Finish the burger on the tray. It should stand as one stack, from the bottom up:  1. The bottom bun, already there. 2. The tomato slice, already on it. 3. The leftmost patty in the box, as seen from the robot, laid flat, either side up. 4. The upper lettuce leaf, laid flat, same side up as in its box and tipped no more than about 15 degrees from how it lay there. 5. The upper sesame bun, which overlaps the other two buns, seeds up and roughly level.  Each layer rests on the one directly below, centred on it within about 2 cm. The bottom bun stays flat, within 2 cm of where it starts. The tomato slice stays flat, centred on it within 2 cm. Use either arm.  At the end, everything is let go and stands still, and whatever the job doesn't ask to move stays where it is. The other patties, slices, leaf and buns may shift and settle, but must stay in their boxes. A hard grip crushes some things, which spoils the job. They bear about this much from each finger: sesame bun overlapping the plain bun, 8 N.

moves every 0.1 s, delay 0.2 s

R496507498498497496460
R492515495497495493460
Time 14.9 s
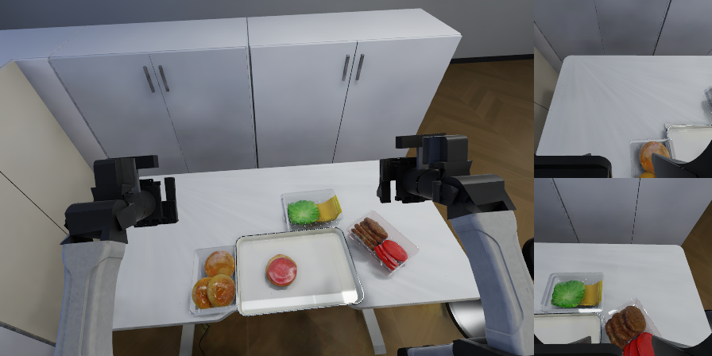C547 R575634361496566575600500505074 L431635348496568573600498507074

R483535491492489483470
R477556487487484475491
R479574487482481466506
R487581487480481461500
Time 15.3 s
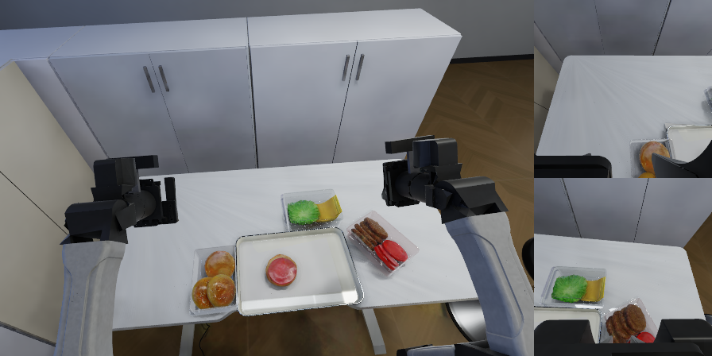C547 R569640359495570572598489517030 L431635348496568573600498507074

R499581492479484460500
R508582495478487460500
R513566499482492468500
R514549500486495476500
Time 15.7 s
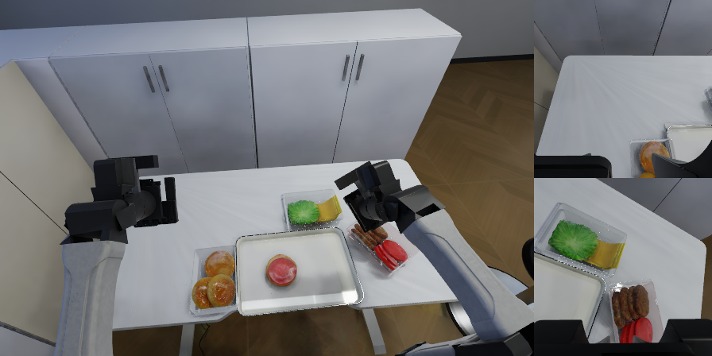C547 R564663355510583555584463540028 L431635348496568573600498507074

R511528501492497486500
R507518499494498491500
R504515497495499494500
R503515497495499495500
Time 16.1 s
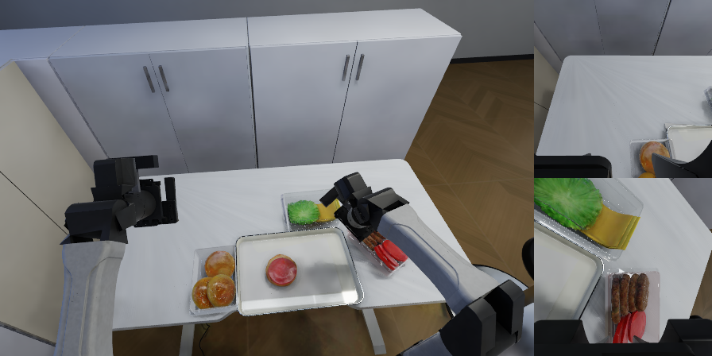C547 R567671356521585548576455547028 L431635348496568573600498507074

R503516496495499495500
R502516496495499495500
R501514497495500496500
R500509498497500498500
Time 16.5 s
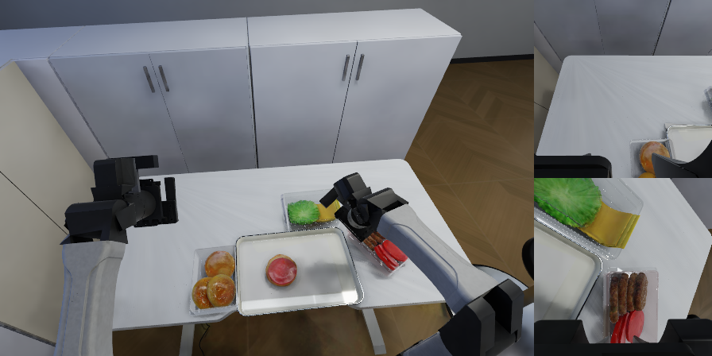C547 R568673355523585547574453548028 L431635348496568573600498507074

R500504498
R500501498
hold
hold
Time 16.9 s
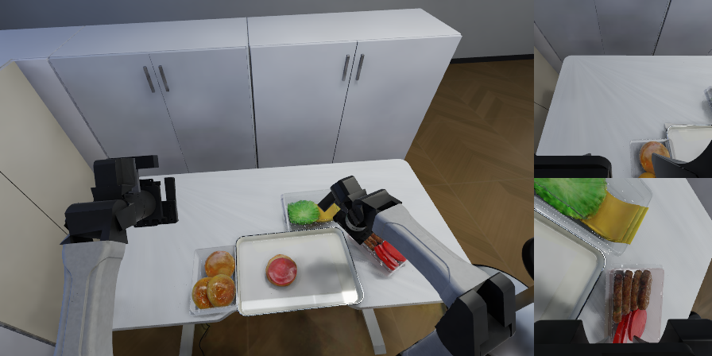C547 R568675355525586544573453550028 L431635348496568573600498507074

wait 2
R501504501
R501508502
R502517506
R504523509500499500500
R506526510
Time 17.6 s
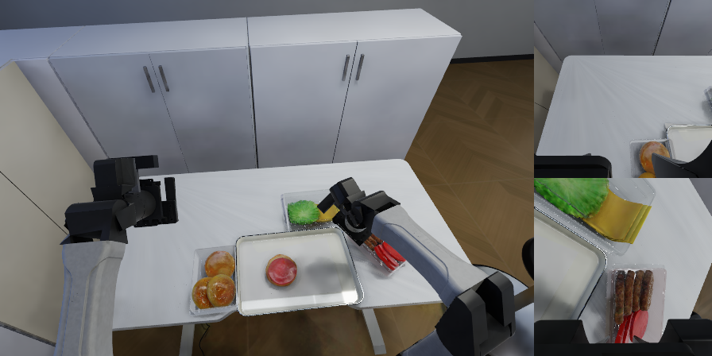C547 R568678356524586545573453550028 L431635348496568573600498507074

R507526510
R508522510
R507518508
R505513507
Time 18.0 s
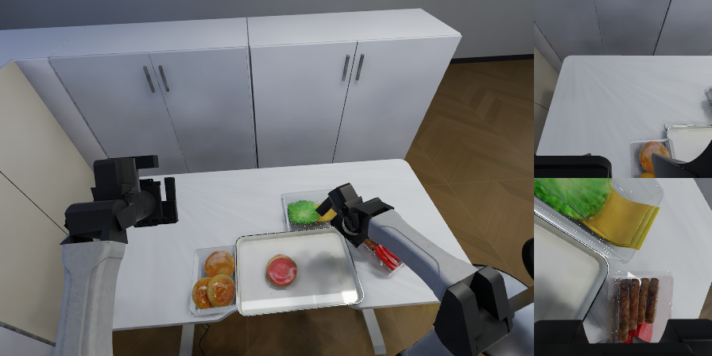C547 R568685359525585546572452550028 L431635348496568573600498507074

R504510505
R503508503
R503506502
R503505502
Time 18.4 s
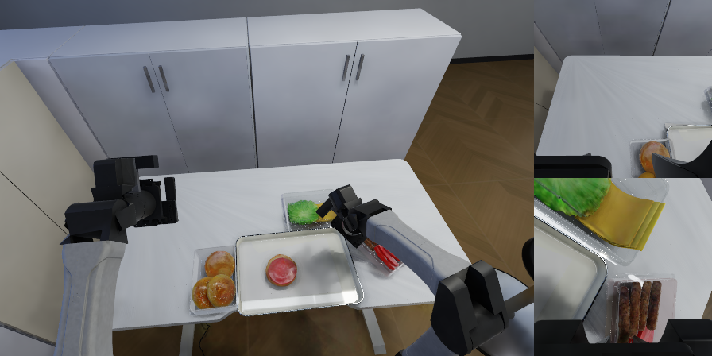C547 R569688360525585546572452550028 L431635348496568573600498507074

R502505503
R502505503499500502473
R502505503499500502473
R502504501499500501487
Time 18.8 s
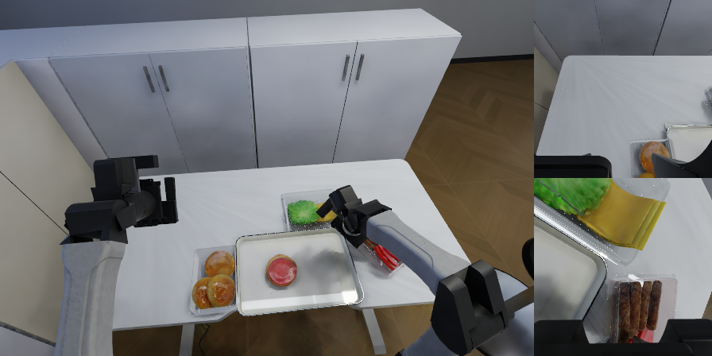C547 R569688360525585546572452550013 L431635348496568573600498507074

R501503500
R501503500
hold
hold
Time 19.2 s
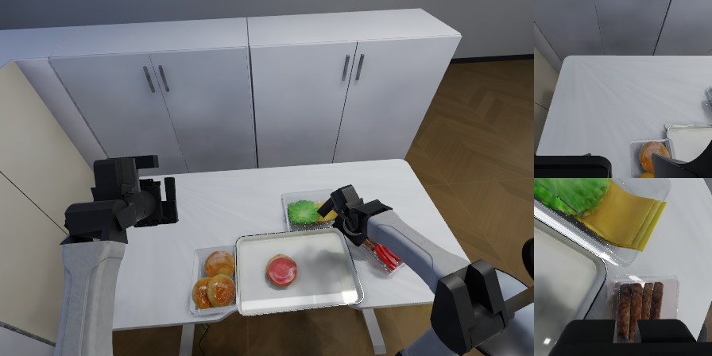C547 R570689360524586545572453551000 L431635348496568573600498507074

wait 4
R500497499
R500495497
R499492493506503497528
R498489489511505494528
R499487487514506493522
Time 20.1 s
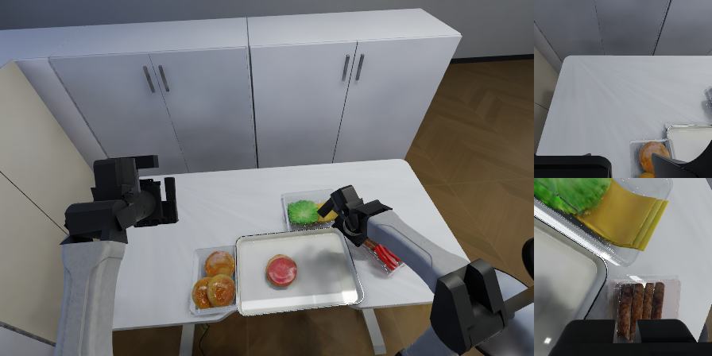C547 R570689360524586545572453551007 L431635348496568573600498507074

R496482490516506494500
R498479496514505497500
R500482498510504499500
R499484500508503500500
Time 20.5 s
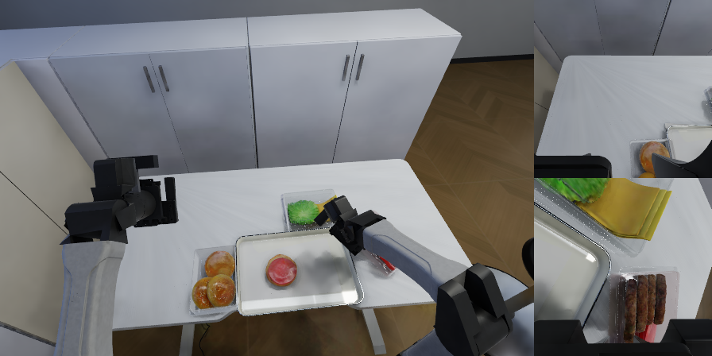C547 R570690357533580551569443544029 L431635348496568573600498507074

R498485500507501501500
R496486500506501502500
R496486499505500502500
R496488499505500502500
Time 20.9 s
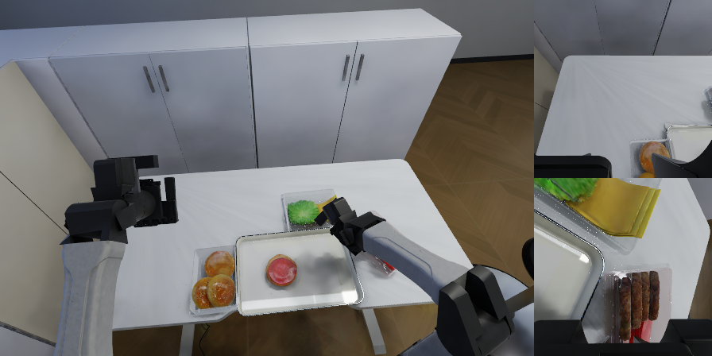C547 R570689357535578552569441541029 L431635348496568573600498507074

R498492500503500501500
R499497500
hold
hold
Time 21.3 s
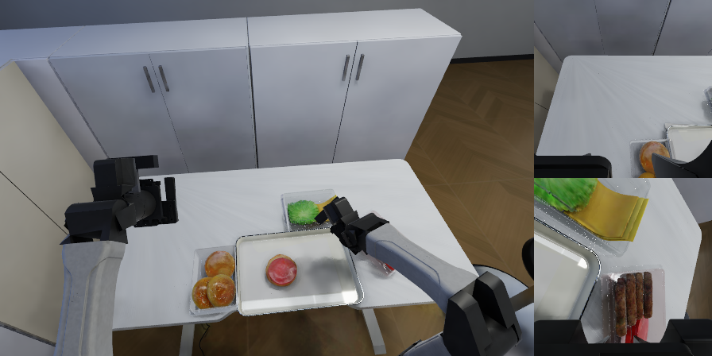C547 R570686357534576555570440538029 L431635348496568573600498507074

hold
R500503502
R501505504
R503511508
R506516510
R508521508497499498500
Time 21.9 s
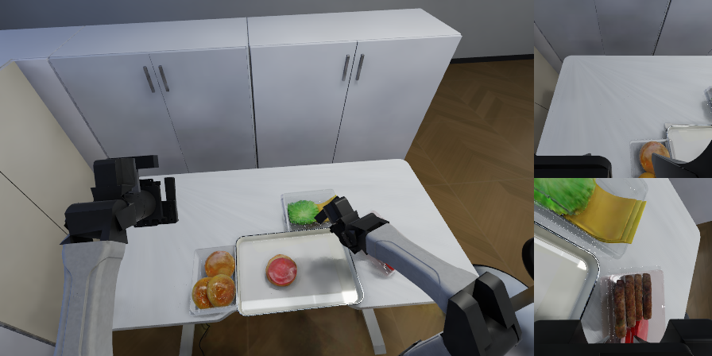C547 R569686358533575557571440537029 L431635348496568573600498507074

R510523507495500497500
R509522504494499497500
R507519504494499498500
R506516502495499498500
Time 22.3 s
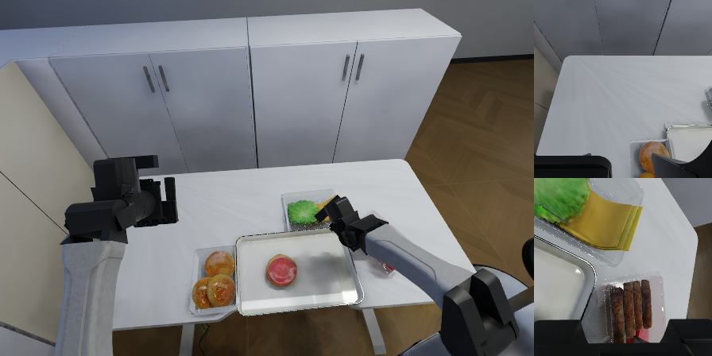C547 R570689361534574559571439535029 L431635348496568573600498507074

R505514501495499499500
R504513500495499499500
R504513500495499499500
R504513500495499499472
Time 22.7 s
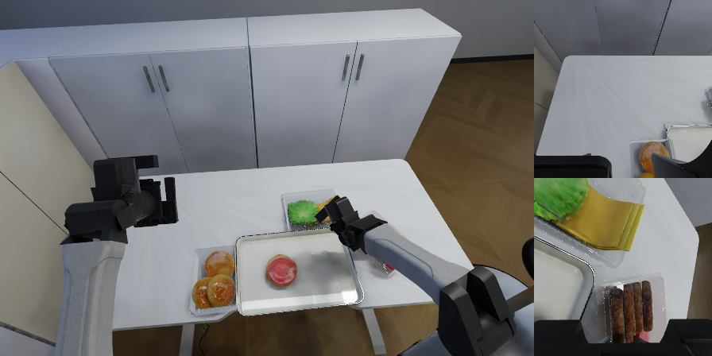C547 R570689361534574558571439536029 L431635348496568573600498507074

R504514500495499499472
R503511499496500499487
R503509498496500499495
R502508498497500500495
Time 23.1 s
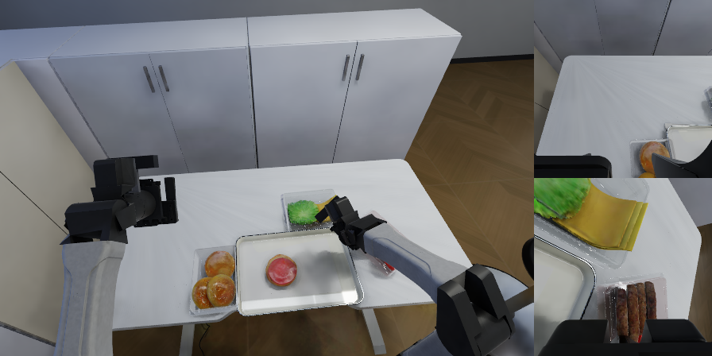C547 R571690362534574558570439537006 L431635348496568573600498507074

R502508498497500500495
R502507498
R501505497
R500504498
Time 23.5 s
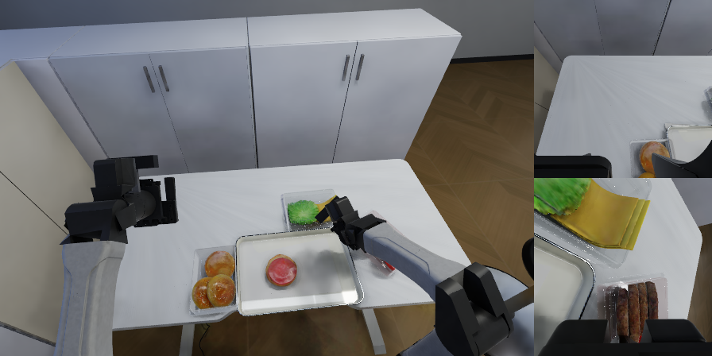C547 R572691362535575557569439538006 L431635348496568573600498507074

R499502498
hold
hold
hold
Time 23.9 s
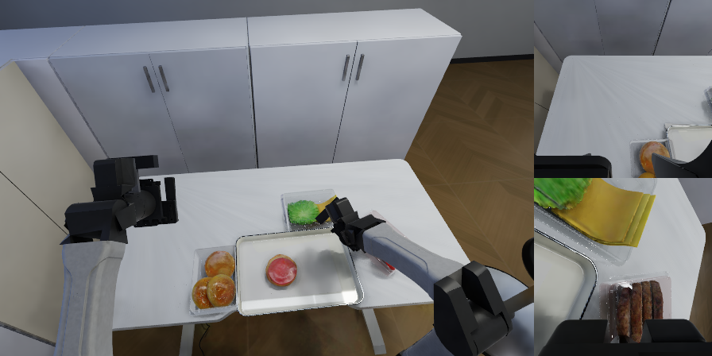C547 R572692361535576556569439539006 L431635348496568573600498507074

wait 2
R499498500
R499498501
R498496500
R497494499
R494488498
R490481497
R486470498503500501500
R479456504507500502500
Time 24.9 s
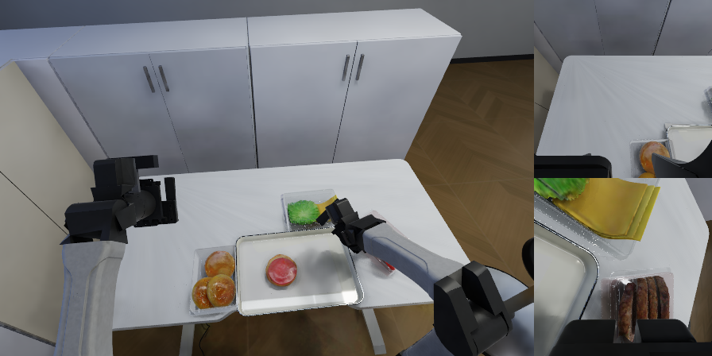C547 R573694358536579550569442542000 L431635348496568573600498507074

R475446506511499505500
R500500500500500500500
R500500500500500500500
R501500498
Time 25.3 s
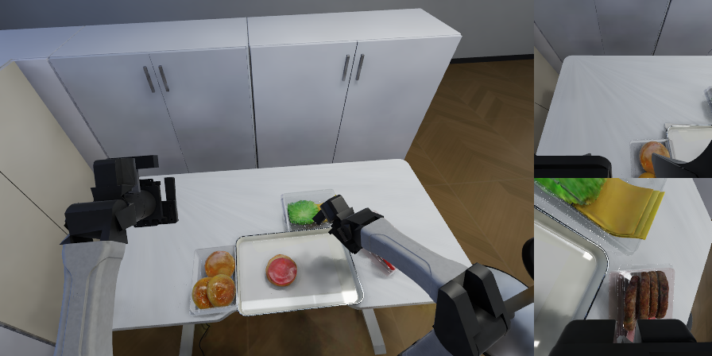C547 R568688356534580550570443543000 L431635348496568573600498507074

R497488504503499500500
R497487507505499500500
R498486507505499500500
R498486507505499500500
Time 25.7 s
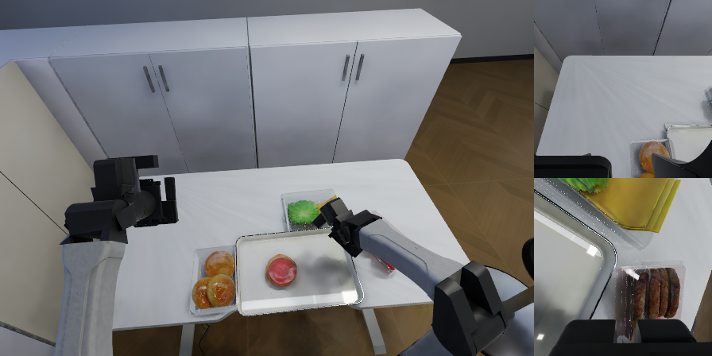C547 R569691354534582545570445546000 L431635348496568573600498507074

R497485509506501498526
R497484511507503496526
R496482516509507493520
R494483519510509489500
R495485519510509490500
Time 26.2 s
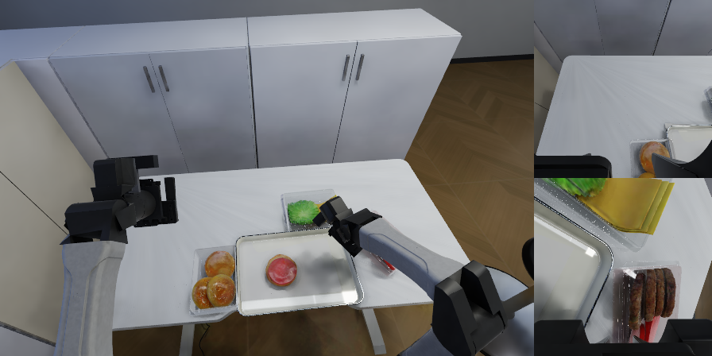C547 R569689355537581546570443543028 L431635348496568573600498507074

R499487518511509491500
R503489516509507494500
R504492514507504495500
R504493511505502497500
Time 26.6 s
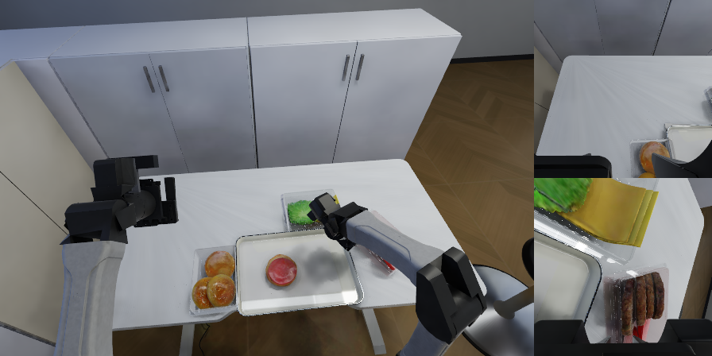C547 R568688360548575546568435535027 L431635348496568573600498507074

R503494511505501498500
R502493510505500498500
R502493509504500498500
R503494507503501498500
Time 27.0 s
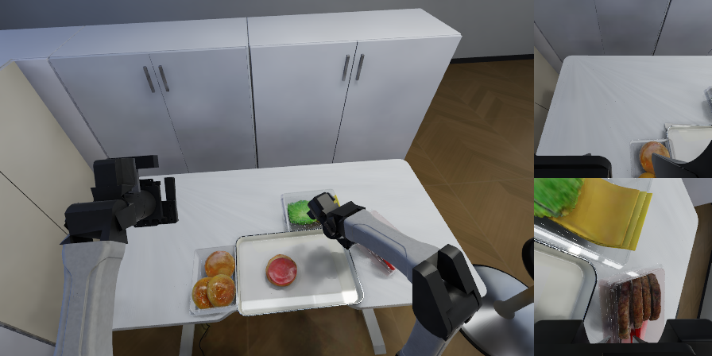C547 R568689361549573547568434533027 L431635348496568573600498507074

R503494507503501498500
R503494507503501498500
R503494507503500498500
R502494506503500498500
R501495505
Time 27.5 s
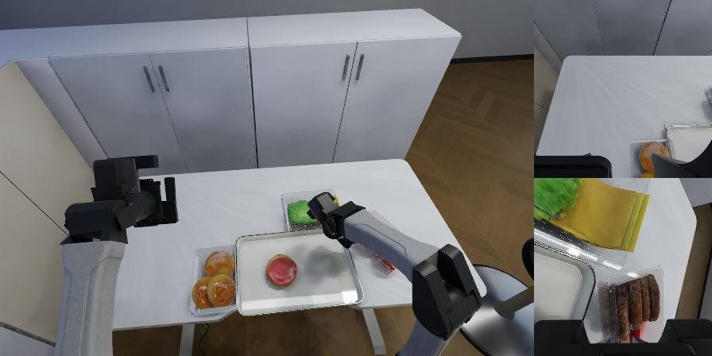C547 R569688361549573548567433532027 L431635348496568573600498507074

R500496503
R500498502
hold
hold
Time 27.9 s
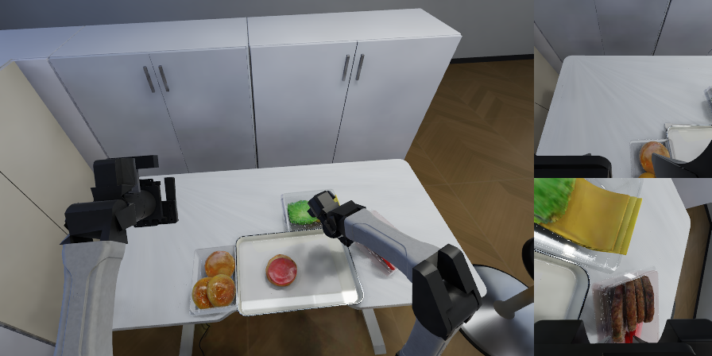C547 R569687362551571549566432531027 L431635348496568573600498507074

hold
R499502499
R499503497499501500500
R500506494497501500500
R500509492496501500500
R501510493496501501500
R501511494497501501500
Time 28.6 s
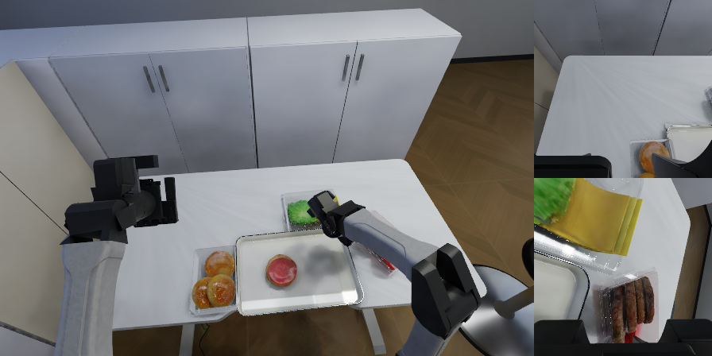C547 R569688362551571549566431532027 L431635348496568573600498507074

R502511494497501501500
R502511495497501501500
R502511494497500501500
R501511493496500501500
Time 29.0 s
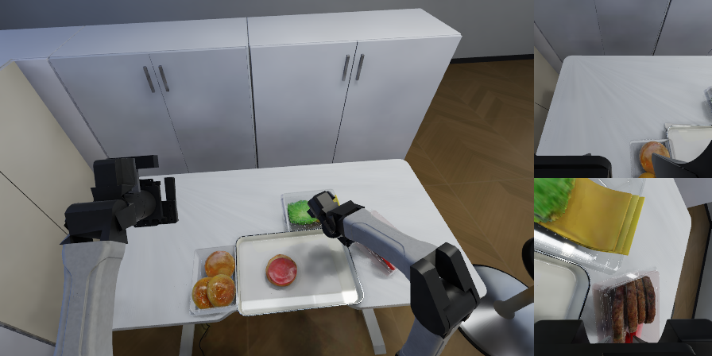C547 R569688363551571548566431531027 L431635348496568573600498507074

R501510492496500501500
R501510492496500501500
R501510492496500501500
R502509492496500500500
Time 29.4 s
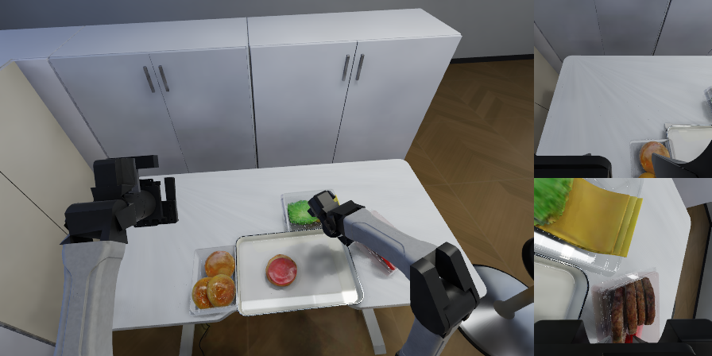C547 R569688363551571548566432531027 L431635348496568573600498507074

R501506495
R500503497
R501502498
R501502498
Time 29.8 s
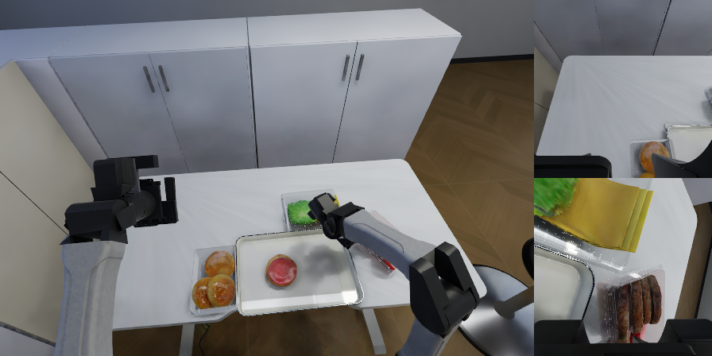C547 R569690361550573547567433533027 L431635348496568573600498507074

hold
hold
hold
hold
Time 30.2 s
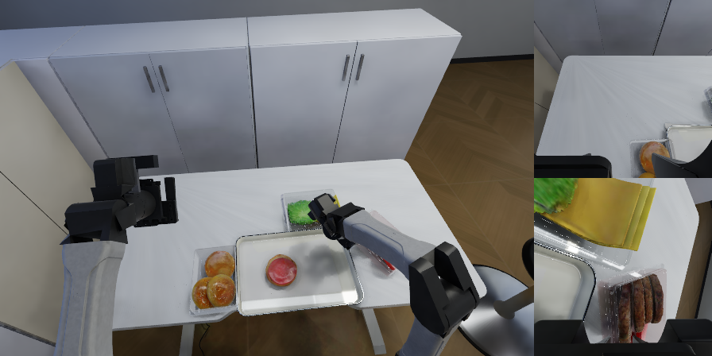C547 R570691361551573546567433533027 L431635348496568573600498507074

R501500501
R502500501
R503501503
R504501504
R504502505
R504502506
R503502506
R503501506
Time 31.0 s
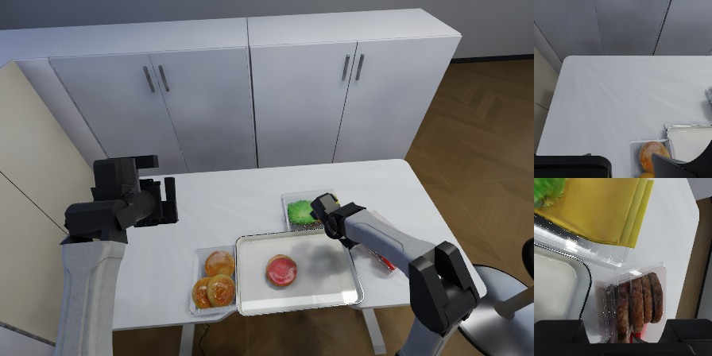C547 R572692361551573545567433532027 L431635348496568573600498507074

R503501507
R503501507
R503501506
R503501506
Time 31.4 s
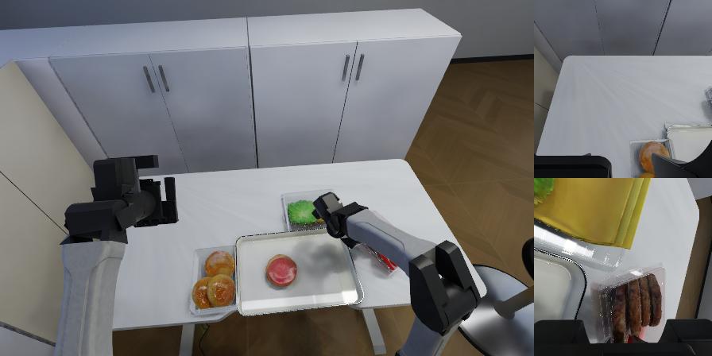C547 R573692363551573545567433532027 L431635348496568573600498507074

R503501506
R504500506
R504500505
R503500505
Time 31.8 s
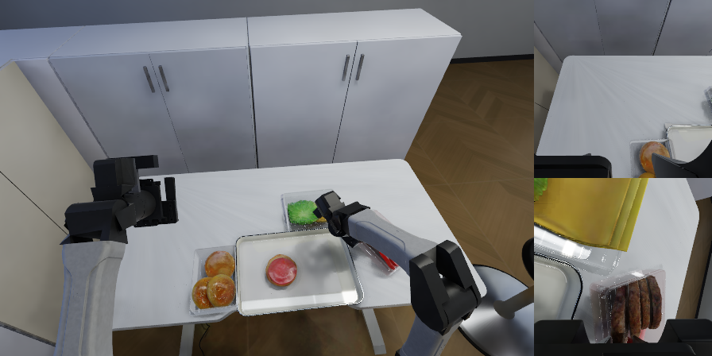C547 R574692364551573545567433532027 L431635348496568573600498507074

R502500504
R501500504
R501500504
R501500504
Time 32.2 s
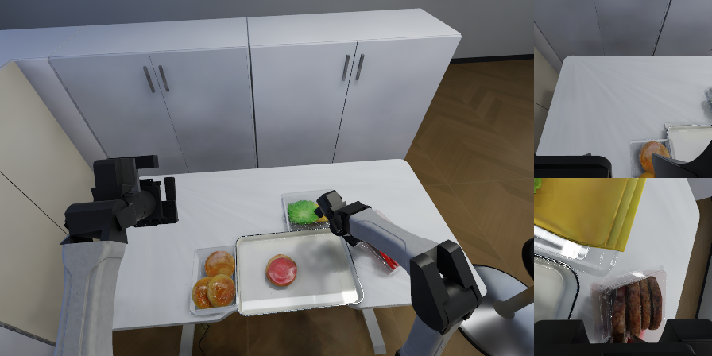C547 R575692364551573545567433533027 L431635348496568573600498507074

R501500504
R501500502
hold
hold
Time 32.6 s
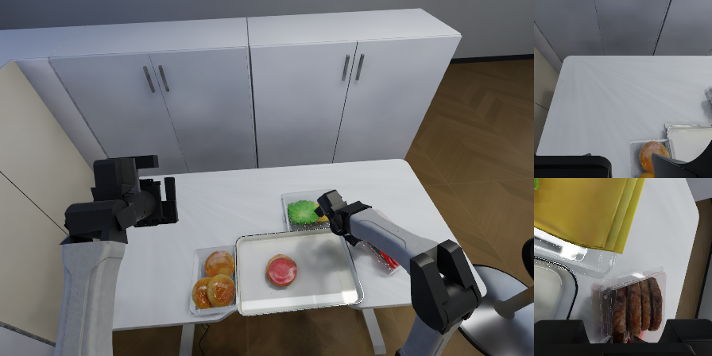C547 R575692365551573546567433533027 L431635348496568573600498507074

hold
R500499500
R499498500
R500497500
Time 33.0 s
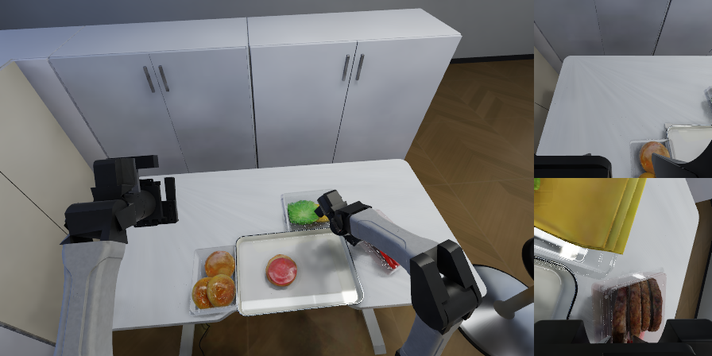C547 R575692365551573546566433533027 L431635348496568573600498507074

R500496500
R501494500
R503493501
R505492501
R506490501
R504490501
R503489501
R502489501
R501489501
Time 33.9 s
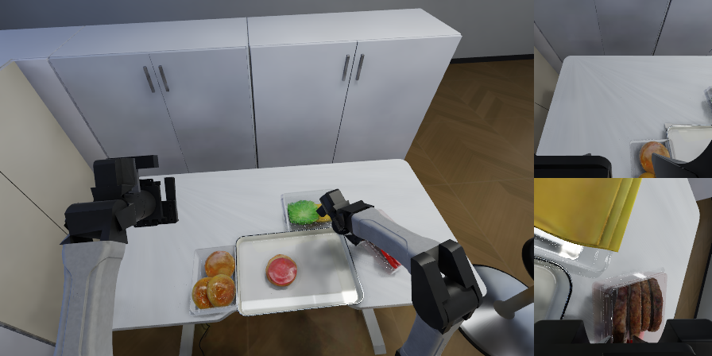C547 R577692365551573545566433534027 L431635348496568573600498507074

R500489501
R500489501
R500489501
R500489501
R499489502503500501500
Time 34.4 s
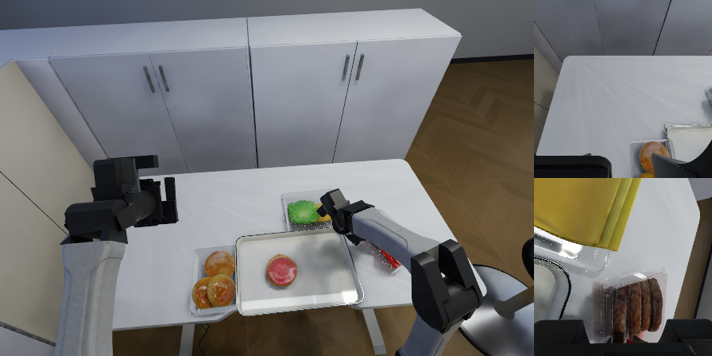C547 R577692365551574544566433535027 L431635348496568573600498507074

R499489502503500502500
R498489503503500502500
R498491503503500502500
R498495503
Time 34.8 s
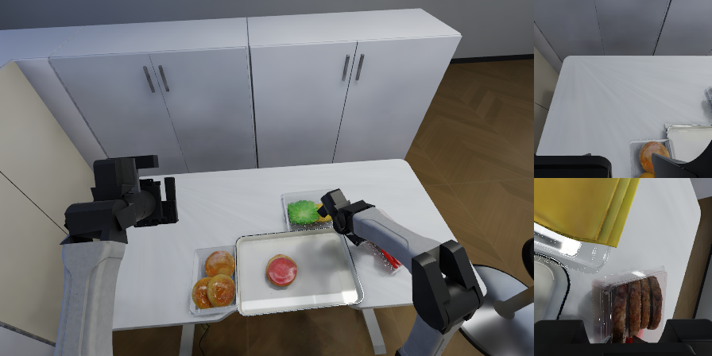C547 R578691364551574544566433534027 L431635348496568573600498507074

R498499501
hold
hold
R498501500
